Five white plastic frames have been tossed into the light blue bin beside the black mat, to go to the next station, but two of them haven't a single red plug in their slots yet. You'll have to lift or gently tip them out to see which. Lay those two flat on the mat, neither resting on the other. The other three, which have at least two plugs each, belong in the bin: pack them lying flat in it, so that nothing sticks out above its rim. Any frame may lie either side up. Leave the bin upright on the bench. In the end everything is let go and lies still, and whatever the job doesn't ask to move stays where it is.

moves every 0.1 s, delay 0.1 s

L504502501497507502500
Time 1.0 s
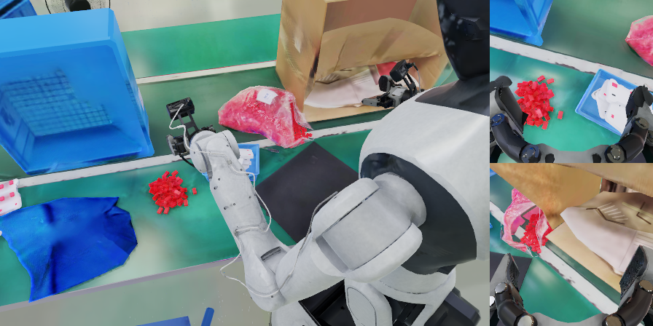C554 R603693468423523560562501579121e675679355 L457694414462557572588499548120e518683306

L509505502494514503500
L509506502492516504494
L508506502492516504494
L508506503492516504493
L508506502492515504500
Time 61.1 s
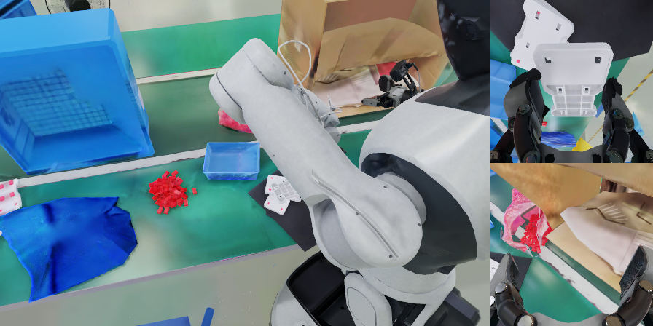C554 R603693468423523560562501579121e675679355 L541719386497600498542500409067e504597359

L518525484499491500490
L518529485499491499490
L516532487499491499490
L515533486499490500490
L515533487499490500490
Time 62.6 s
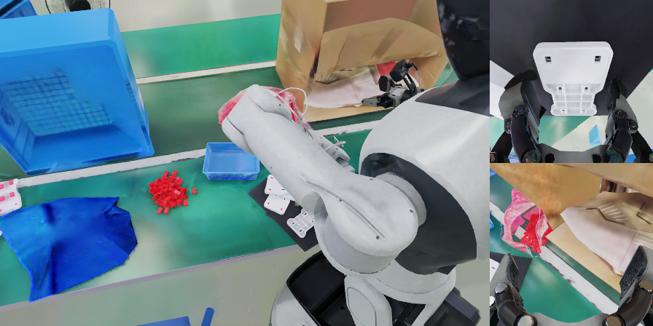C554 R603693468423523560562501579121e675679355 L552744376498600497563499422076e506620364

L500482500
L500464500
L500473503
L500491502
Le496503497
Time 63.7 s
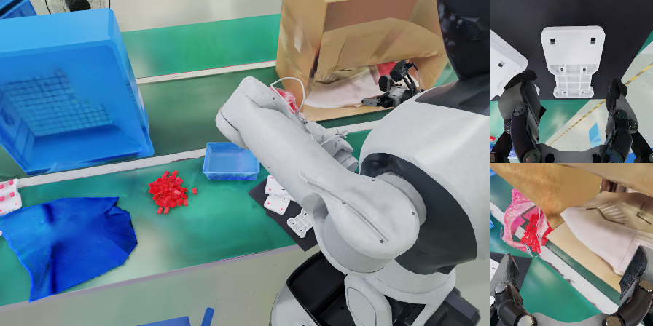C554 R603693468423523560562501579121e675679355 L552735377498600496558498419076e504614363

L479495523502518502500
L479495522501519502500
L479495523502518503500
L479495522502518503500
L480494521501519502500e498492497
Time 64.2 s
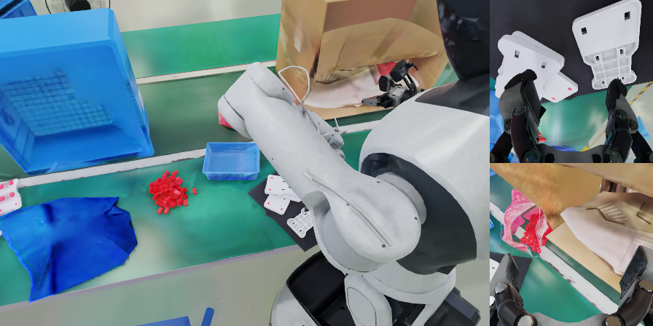C554 R603693468423523560562501579121e675679355 L543732388495600500526501404076e506608363

L479494522501518502500e496493496
L487497514501509501500
L488497512501508501500
L487497512501512501500
L485497514502511502500
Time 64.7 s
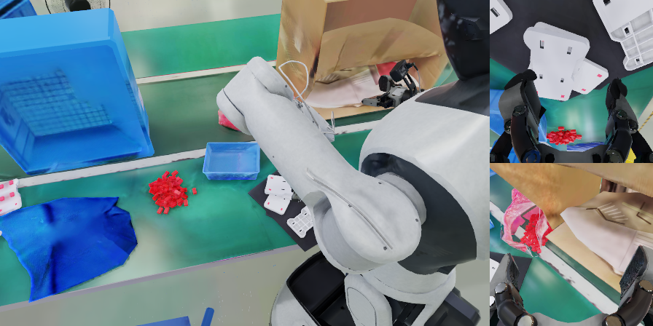C554 R603693468423523560562501579121e675679355 L537730396494600503501503400076e505605363

L491499508501505502500
L493499506500504501500
L493498506500506501500
L491498508501506501500
L492499507500505501500
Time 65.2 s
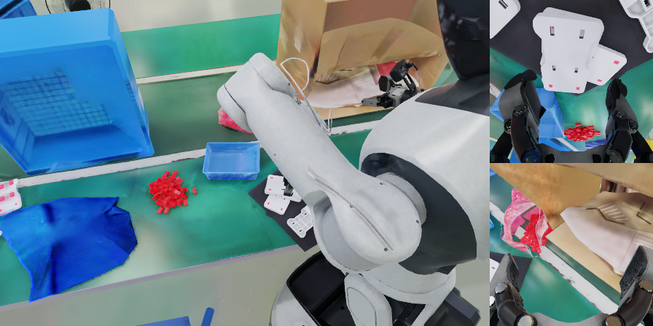C554 R603693468423523560562501579121e675679355 L534729400493600505489504401076e506603362

L492499506500505501500
L493498506501505501500
L494499505500504501500
L495499504
L497500502
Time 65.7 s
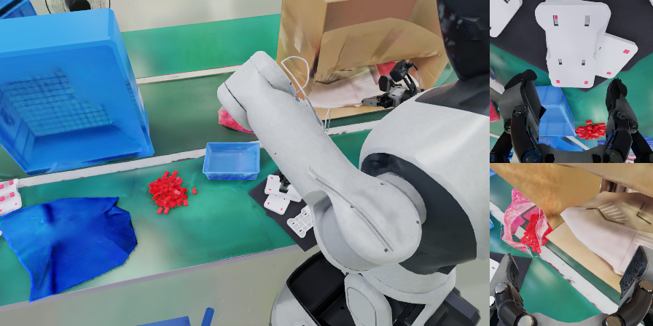C554 R603693468423523560562501579121e675679355 L532729402492600505483504402076e506602362

L498500501
hold
hold
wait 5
L498515501
L497529501
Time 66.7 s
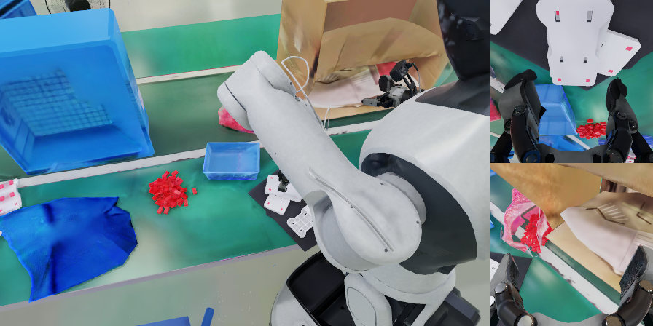C554 R603693468423523560562501579121e675679355 L531730403492599506482504402076e506604363

L498527499
L500519499
L500511501
L500508500e496509499
L500504500500500499468e496506498
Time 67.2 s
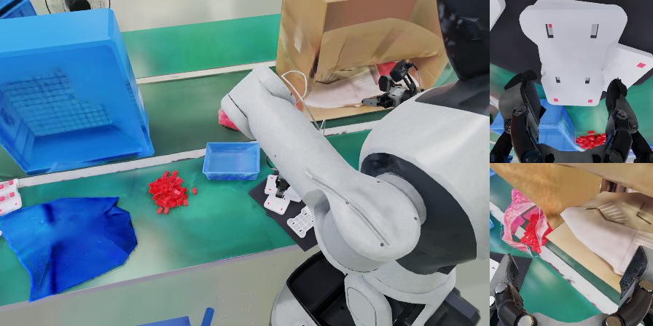C554 R603693468423523560562501579121e675679355 L530740403492600505482504402076e507611364

L501502499500500499468
L501500500500500499474
L501500500500500499474
L500493500500499500475
L501487499
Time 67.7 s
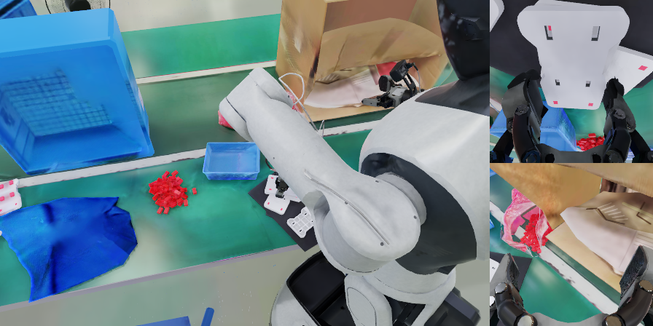C554 R603693468423523560562501579121e675679355 L530739403492600505483503402071e506610364

L502476500
L502468499
L501478501
L501492501
hold
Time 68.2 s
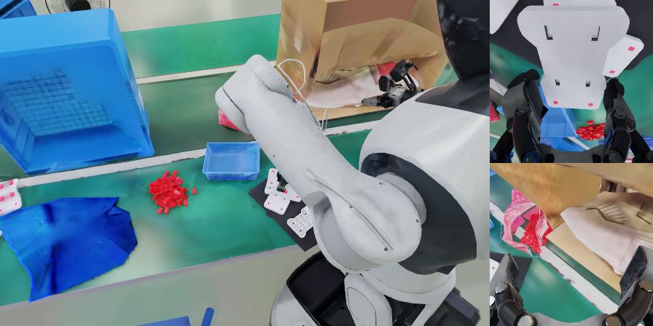C554 R603693468423523560562501579121e675679355 L531730403492600505483504402071e505603362

hold
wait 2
L488497507
L476493514499498500490
L467492519500496501490
L468492519501496501490
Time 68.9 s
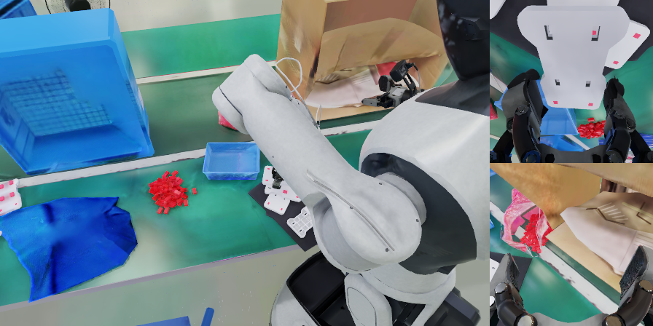C554 R603693468423523560562501579121e675679355 L523728407493600504485503401071e503603360

L469492518500496501490
L468492518500496501490
L468493518500496501490e492505495
L468493517500496501490e493507496
L471497518500496500490
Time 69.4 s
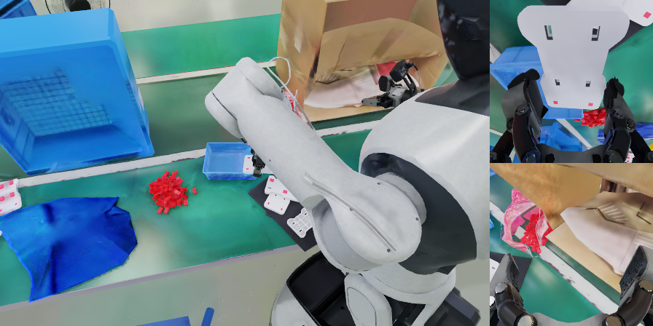C554 R603693468423523560562501579121e675679355 L506724415491600502492501400071e501604359

L471500518500497501490
L470506517499497501490
L472510516499497501490
L472513516500496501490
L473515515500496501490
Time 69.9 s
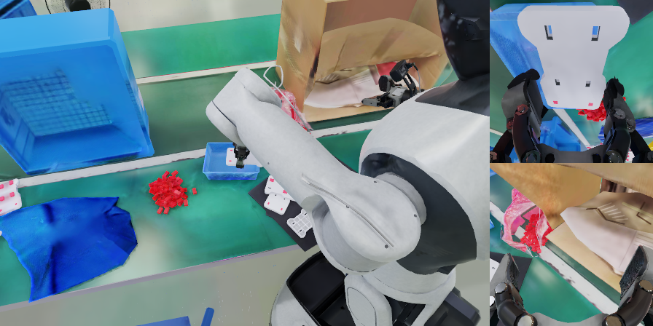C554 R603693468423523560562501579121e675679355 L492727424490600500498500400071e502613361

L478521511499497501490e513525511
L485525507e516527511
L492530503
L496534501
L500528500
